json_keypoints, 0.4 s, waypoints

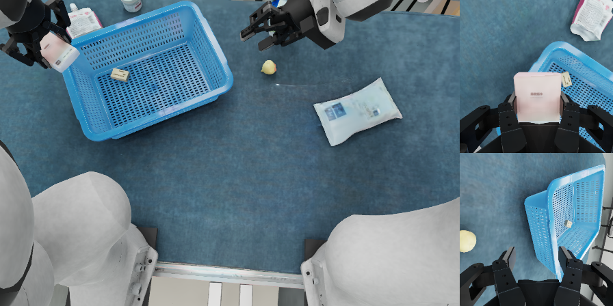R 477 -23 137, -13 72 -68, -16 66 74, 56. L 371 374 207, 1 0 -100, 87 -49 1, 49. Camera 1 2 804, 30 2 -95, 7 -100 0
{"right": {"points": [493.4, -109.6, 218.4, 483.4, -48.0, 109.1, 471.5, 2.3, 165.1]}, "left": {"points": [369.9, 373.8, 326.6, 401.1, 357.2, 207.0, 341.4, 391.0, 206.4]}}

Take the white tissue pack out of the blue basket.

{"right": {"points": [502.8, -113.1, 200.7, 489.1, -35.0, 102.9, 479.0, 5.6, 166.2]}, "left": {"points": [398.2, 432.8, 323.7, 411.6, 428.4, 203.6, 384.8, 438.5, 203.7]}}
